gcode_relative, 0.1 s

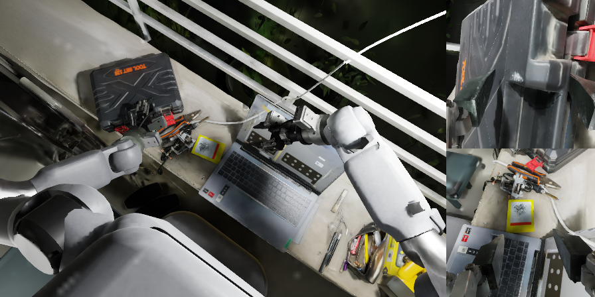R 417 107 251, -23 63 -75, 94 34 0, 52. L 353 484 73, 72 37 -58, -32 -57 -76, 68. Camera 130 11 1122, 22 16 -96, 59 -81 0

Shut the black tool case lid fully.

T1 G91 G1 X0.0 Y0.0 Z0.0 A0.0 B0.0 C0.0 S53.1
T2 G91 G1 X-3.4 Y-2.2 Z0.5 A0.0 B0.0 C0.0 S68.6
